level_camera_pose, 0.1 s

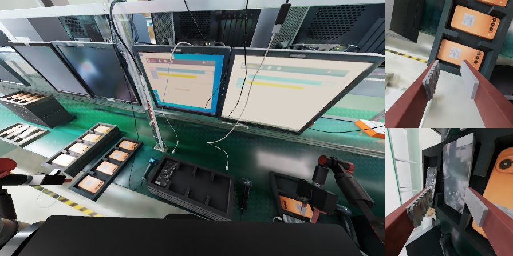R 582 702 98, -29 71 -65, 8 69 72, 46. L -736 640 249, 0 94 35, 100 0 0, 30. Base. Head 0 41. Camera 789, 0 68 73, 100 1 0
R645675274471571435508569572046 L316660312500594535600500500030 B500500500 E500500

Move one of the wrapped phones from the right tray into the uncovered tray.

R645676274471571435508569572046
